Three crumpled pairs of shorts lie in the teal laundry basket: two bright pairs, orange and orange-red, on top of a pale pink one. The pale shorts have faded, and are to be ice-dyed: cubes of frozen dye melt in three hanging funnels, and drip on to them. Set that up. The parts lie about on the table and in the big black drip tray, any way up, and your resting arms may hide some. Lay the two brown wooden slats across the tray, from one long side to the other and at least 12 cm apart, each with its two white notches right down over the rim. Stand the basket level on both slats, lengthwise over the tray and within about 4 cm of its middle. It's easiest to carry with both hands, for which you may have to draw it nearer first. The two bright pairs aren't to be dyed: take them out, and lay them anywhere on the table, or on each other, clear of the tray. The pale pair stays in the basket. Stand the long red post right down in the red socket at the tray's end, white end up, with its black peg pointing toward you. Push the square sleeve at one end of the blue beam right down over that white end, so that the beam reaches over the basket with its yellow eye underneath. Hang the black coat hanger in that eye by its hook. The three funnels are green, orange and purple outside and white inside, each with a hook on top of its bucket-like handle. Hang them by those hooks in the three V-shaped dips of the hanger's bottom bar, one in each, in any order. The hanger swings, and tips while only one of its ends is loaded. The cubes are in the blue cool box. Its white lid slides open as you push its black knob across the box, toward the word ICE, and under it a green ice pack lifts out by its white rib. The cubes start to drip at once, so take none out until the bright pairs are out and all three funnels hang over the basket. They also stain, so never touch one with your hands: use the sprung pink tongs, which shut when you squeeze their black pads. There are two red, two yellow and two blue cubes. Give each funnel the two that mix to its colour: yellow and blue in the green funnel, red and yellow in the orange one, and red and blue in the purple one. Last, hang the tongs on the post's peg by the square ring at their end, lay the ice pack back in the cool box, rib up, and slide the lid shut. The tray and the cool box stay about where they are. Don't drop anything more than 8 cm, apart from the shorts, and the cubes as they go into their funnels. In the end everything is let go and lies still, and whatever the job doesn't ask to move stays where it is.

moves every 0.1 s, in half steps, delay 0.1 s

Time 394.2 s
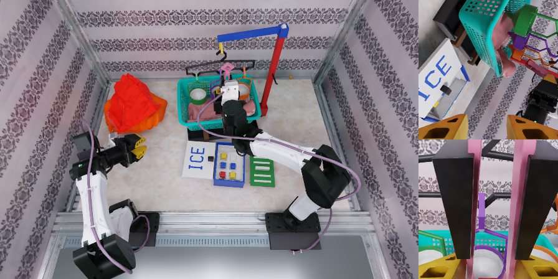C560 R516660399491507599600498510031 L445679351568539561507413548026

R482492515509490501500
R485492512509490501500
R487486507508494504500
R492484501508496504500
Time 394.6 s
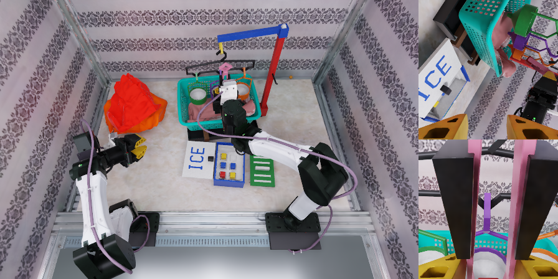C560 R515661401487506599599497513031 L445679351568539561507413548026

R496488499505498502500
R497494499
hold
hold
